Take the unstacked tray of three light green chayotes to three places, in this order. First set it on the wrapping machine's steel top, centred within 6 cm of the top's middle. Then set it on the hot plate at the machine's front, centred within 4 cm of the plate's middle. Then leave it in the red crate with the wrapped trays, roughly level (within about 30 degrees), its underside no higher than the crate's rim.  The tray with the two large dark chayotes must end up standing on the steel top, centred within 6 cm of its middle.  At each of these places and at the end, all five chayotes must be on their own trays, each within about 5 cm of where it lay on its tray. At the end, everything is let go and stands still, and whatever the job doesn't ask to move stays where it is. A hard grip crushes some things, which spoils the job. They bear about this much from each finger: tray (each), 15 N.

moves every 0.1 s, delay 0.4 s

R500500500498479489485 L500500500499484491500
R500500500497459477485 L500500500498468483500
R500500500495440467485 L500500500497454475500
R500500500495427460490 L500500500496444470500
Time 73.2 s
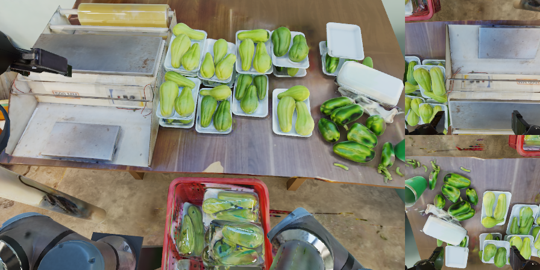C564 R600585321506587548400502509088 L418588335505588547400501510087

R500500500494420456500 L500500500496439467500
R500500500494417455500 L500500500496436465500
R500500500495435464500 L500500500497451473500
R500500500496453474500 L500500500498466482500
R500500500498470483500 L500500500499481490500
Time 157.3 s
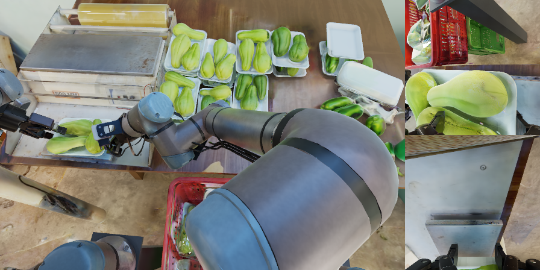C564 R416667332430571506490499400053 L377665335564576494424565506088

R515491492 L517485491
R513492492 L516486491499500497500
R512493493 L515487492
R511494493 L513488493
R519488490 L520479490499500495500
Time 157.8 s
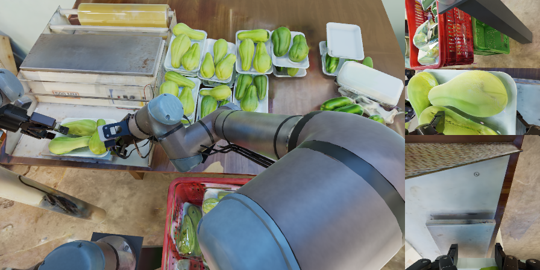C564 R420664329428569506490498401053 L383660332566575495425566506088

R527481487500500499500 L527470486499500493500
R523483489 L523474488500500493500
R518488491 L518480490500500495500
R510493494 L511488494500500497500
R505498497 L506494496
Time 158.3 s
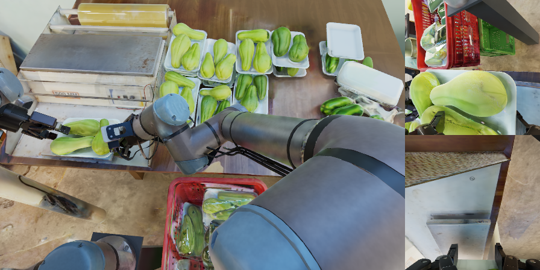C564 R425661327428569506490498401053 L388656330569572494428569506088

R503500498 L503497498
R501501499 L501498498
hold
hold
hold
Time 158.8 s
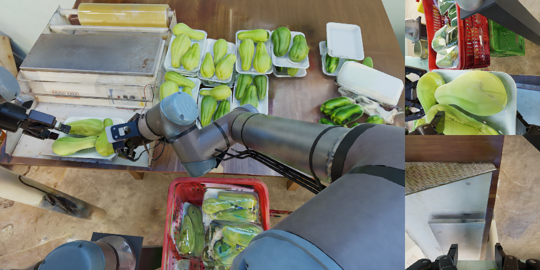C564 R429657325428569506490498401053 L392651328572569494431572506088

R505499496500502500500 L504496498500501500500
R509496493500503499500 L509493497500503500500
R513493490500505499500 L513490495500504500500
R515491488500506499500 L515487494500505500500
R516491487500506499500 L517486494500506500500
R514492488500505500500 L514488494500505500500
R524483479500509500500 L526479491500509500500
R535473470500513500500 L537469487501513500500
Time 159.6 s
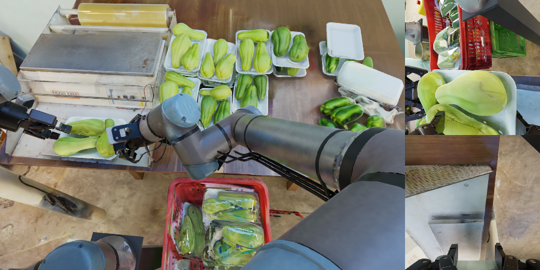C564 R431656324428569507488498401053 L394649327572569492431572507088

R545463462500517500500 L549460483501517500500
R552456456500520500500 L558454480501520501500
R556453453500521500500 L563450478500521501500
R557451451500522500500 L566448477500522501500
R558451450500523500500 L568447476500522500500
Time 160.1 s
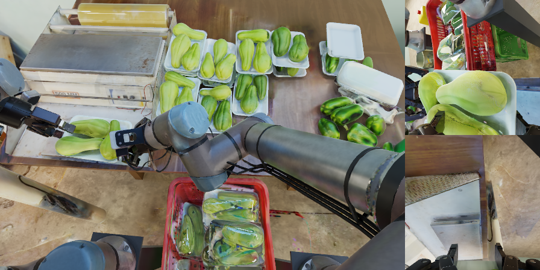C564 R439650317430570515478498403053 L403643325571569485433573514088

R558450450500523500500 L569446475500523500500
R548461458500519499500 L557457479500519500500
R538471466500516499500 L546467483500516500500
R529481474500512499500 L535477486500512500500
R523488479500510500500 L528484489501510500500
